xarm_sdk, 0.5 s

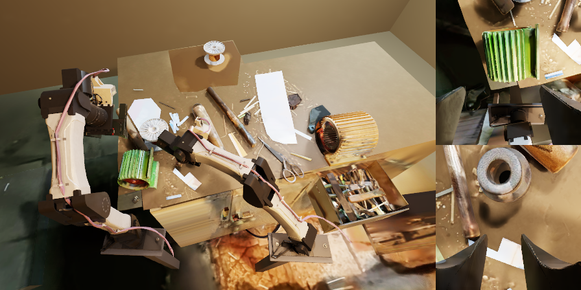R 310 103 264, 63 -13 -76, -36 -92 -13, 39. L 275 358 455, 45 0 -89, 1 -100 1, 87. Camera -149 -11 1064, 54 2 -84, 4 -100 0
right.set_servo_cartesian([310.4, 103.5, 264.1, -170.1, -39.1, -27.5])
right.set_gripper_position(379)
left.set_servo_cartesian([274.6, 358.4, 455.0, 179.5, -27.0, 0.8])
left.set_gripper_position(850)

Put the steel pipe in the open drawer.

right.set_servo_cartesian([357.3, 138.2, 263.6, -164.8, -47.7, -25.0])
right.set_gripper_position(374)
left.set_servo_cartesian([274.6, 358.4, 455.3, 179.5, -27.0, 0.8])
